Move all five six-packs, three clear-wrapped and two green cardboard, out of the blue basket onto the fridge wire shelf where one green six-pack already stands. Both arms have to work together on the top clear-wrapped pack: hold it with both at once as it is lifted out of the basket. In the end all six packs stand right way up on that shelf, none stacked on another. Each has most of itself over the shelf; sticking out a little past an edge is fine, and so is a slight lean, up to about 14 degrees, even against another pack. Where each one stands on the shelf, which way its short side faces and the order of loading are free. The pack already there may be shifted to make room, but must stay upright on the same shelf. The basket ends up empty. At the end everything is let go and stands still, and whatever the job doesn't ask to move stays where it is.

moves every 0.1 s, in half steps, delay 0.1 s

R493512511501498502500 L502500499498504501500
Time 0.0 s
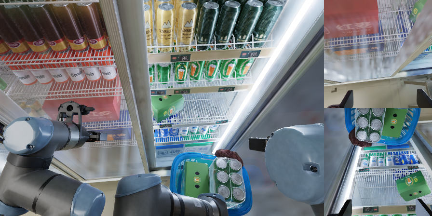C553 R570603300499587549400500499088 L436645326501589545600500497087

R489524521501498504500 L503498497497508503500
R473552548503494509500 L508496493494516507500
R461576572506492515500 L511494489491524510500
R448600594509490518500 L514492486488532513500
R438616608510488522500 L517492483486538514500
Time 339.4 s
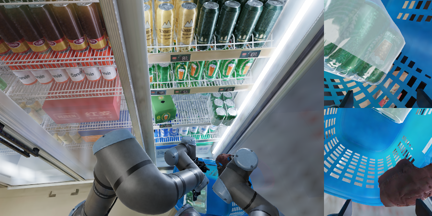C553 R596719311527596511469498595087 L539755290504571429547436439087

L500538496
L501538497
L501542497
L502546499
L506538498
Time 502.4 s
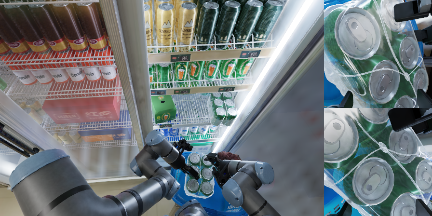C553 R561721322461585535449449569088 L541721309561573469551434445088

R475472507 L503462501
R475472507 L503462503501496497500
R475470507 L503460503501496497500
R474464510 L502454506503494497500
R471456513 L501446508503492497500
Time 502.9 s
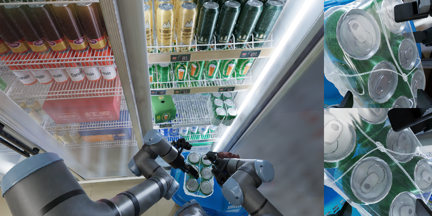C553 R560718322461586534449449570088 L540719310561573471553434446088

R471450515 L502440510503492497500
R471450513 L502442512504490499500
R476454511502500499500 L501450515504490499500
R482460509 L501460515504492499500
R486464509504500499500 L501466515504492500500
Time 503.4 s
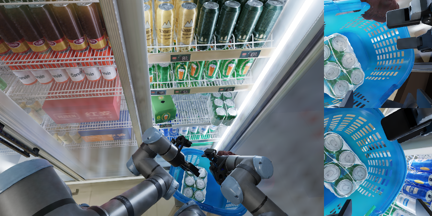C553 R557713324460585534450449570088 L540712311563573474554434447087

R488466509506500498500 L501468515504492500500
R488466509 L499470515503492501500
R490466508505502496500 L499470515503492501500
R491466510 L502472516503490501500
R492466512505502496500 L503472518504490500500
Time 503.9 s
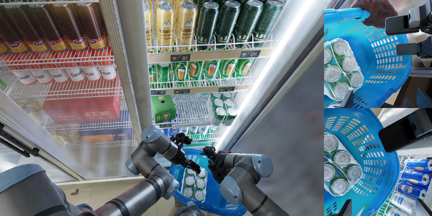C553 R555708325461585536450448569088 L541707313564573478556435448087

R492468514 L503472518504490500500
R494468513 L505472519506490500500
R495470515505500496500 L506472521506488500500
R497470516 L508474522508488499500
R498470518 L511474524508488499500
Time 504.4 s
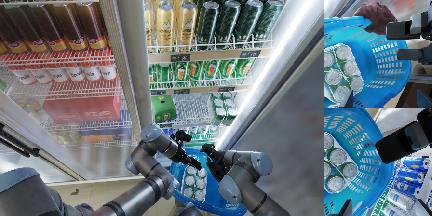C553 R553704327463585538449447568088 L541703316565574483559436450087

R501470519505500496500 L512476526508488499500
R501476515 L510480522506490500500
R504480516 L513482523506490500500
R504482518 L515484524508490499500
R507482519501502497500 L516484526508488499500
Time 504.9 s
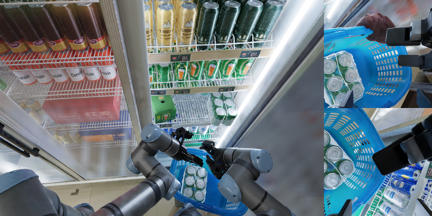C553 R553701329464585539449447567088 L543700319566574489562438451087

R508482521 L518484525510488498500
R508482522 L519486527508488499500
R510484522499500496500 L519486529508488499500
R511484524 L520488531508488499500
R511486524 L520490531507488497500
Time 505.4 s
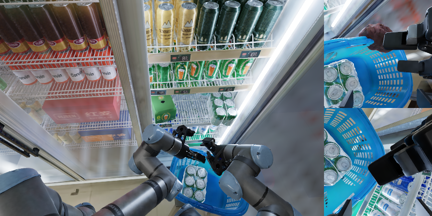C553 R554698333465585540449447568088 L546698323567574496564440452087

R511486524 L521490533507488497500
R511486524 L521490533507488497500
R507488519 L518492525506492498500
R507488519501498497500 L516492526504492500500
R507490519 L517492528504492499500
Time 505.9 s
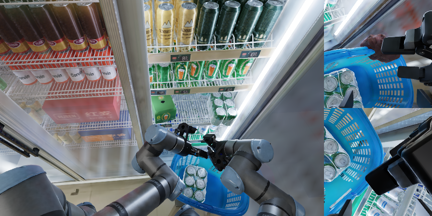C553 R555697336465585539448448568088 L549697327568573503566441454087

R508488521 L517492530504490499500
R508488522 L518492532504490499500
R507488525499498498500 L517492534504488499500
R508488527 L517492534506488498500
R506490521 L515494529504490499500
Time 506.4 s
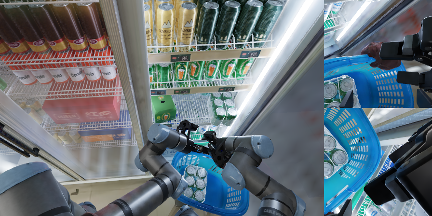C553 R556695339466585539447448567088 L552695332568573508568441456087

R506490521499498498500 L513494529504492499500
R504490522 L513494529504492499500
R504490522501496497500 L512492532504490499500
R505490524 L513492534506490498500
R503490526 L513492536506488498500
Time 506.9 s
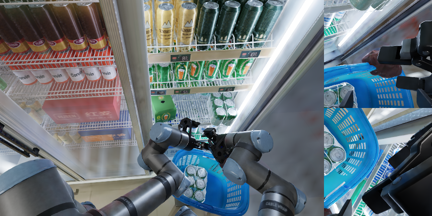C553 R557694343466586538446449567088 L554694336568572512569441458087

R503490526 L514492537506488498500
R503490526499498498500 L513492536506490498500
R503490526 L511492536506490498500
R502490527499496498500 L510492537506490498500
R502490527 L508494538506488498500
